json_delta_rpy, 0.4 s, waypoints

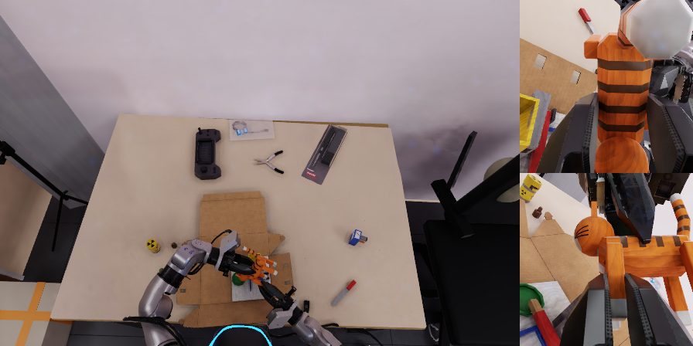R 235 -38 130, 62 78 4, 56 -49 67, 11. L 280 -5 149, -16 -95 -28, -77 -5 63, 30. Camera 67 -23 1098, 48 1 -87, 5 -100 2

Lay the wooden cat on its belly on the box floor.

{"right": {"position": {"x": -0.7, "y": 0.6, "z": -0.2}, "rotation": {"roll": 0.0, "pitch": 0.1, "yaw": 0.3}, "grip": 0.29}, "left": {"position": {"x": -0.5, "y": -1.4, "z": -0.2}, "rotation": {"roll": -0.1, "pitch": 0.0, "yaw": -0.1}, "grip": 0.21}}
